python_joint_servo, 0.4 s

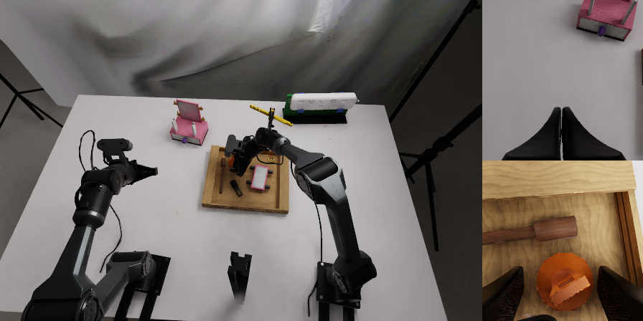R joints 30 134 -98 34 42 -75, 406 44 22, 6 49 -87, 99 -13 -1, 60. L joints 11 58 -42 1 42 -2, 255 324 227, 62 6 -78, 10 -100 -1, 0. Camera -119 -6 930, 51 2 -86, 5 -100 0
right.servo_j([0.522, 2.343, -1.711, 0.598, 0.738, -1.301])
right.gripper.move(0.060)
left.servo_j([0.196, 1.006, -0.730, 0.016, 0.730, -0.028])
left.gripper.move(0.000)

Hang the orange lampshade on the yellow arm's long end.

right.servo_j([0.521, 2.346, -1.723, 0.597, 0.739, -1.304])
